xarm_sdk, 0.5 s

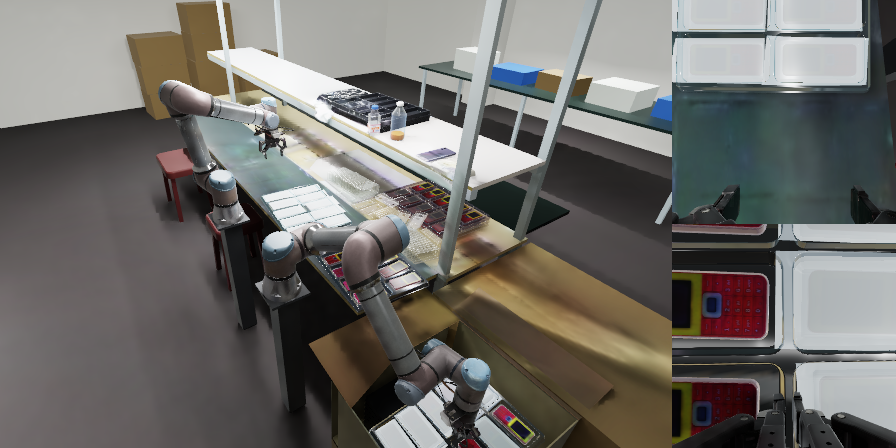R 256 -1009 -179, 0 0 -100, 0 100 0, 9. L 355 512 172, 0 0 -100, -99 10 0, 87. Camera -422 -1363 1048, 45 71 -55, 85 -53 0
right.set_servo_cartesian([256.3, -1008.9, -178.9, -179.8, 0.2, 179.9])
right.set_gripper_position(83)
left.set_servo_cartesian([354.8, 511.5, 172.3, 179.8, -0.2, -96.0])
left.set_gripper_position(849)

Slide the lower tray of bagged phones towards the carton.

right.set_servo_cartesian([255.6, -1009.2, -185.7, -179.8, 0.2, 179.9])
right.set_gripper_position(4)
left.set_servo_cartesian([354.9, 511.8, 172.3, 179.8, -0.2, -95.9])
left.set_gripper_position(847)
